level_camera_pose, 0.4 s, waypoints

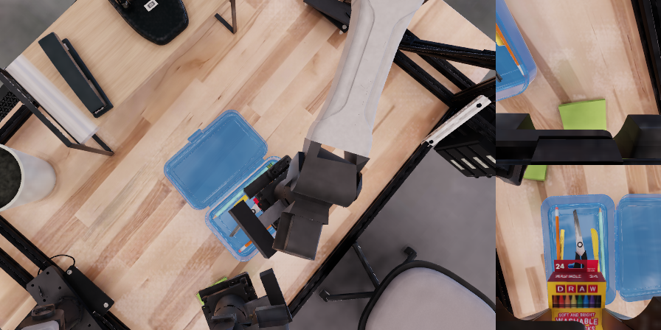R 90 618 -8, -19 97 -17, -62 2 78, 62. L -66 682 -244, 1 100 1, 37 0 -93, 43. Camera 723, 1 100 6, 100 -1 0
R523655248481597483438502578062 L484670189501600501537500407043

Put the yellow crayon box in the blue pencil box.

R517657243481597483433500575059 L484671189501600501537500407043
